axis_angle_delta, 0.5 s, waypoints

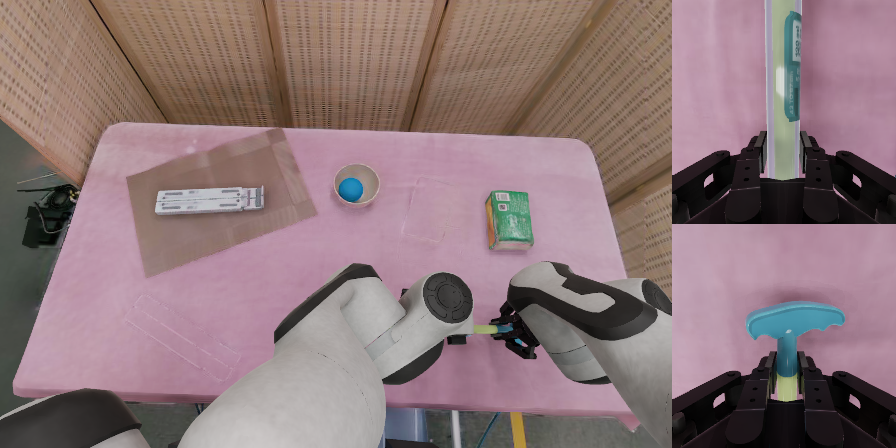R 352 -363 51, -2 28 -96, -100 -7 0, 17. L 338 -151 68, 1 0 -100, -100 -6 -1, 27. Camera 226 -7 869, 39 2 -92, 8 -100 1

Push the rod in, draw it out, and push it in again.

right position: 0.5 -8.3 0.5; rotation: 0.85 0.40 -0.35 1.2; gripper: 0.0
left position: -0.2 0.0 0.0; rotation: 0.33 0.55 0.76 0.2; gripper: 0.0
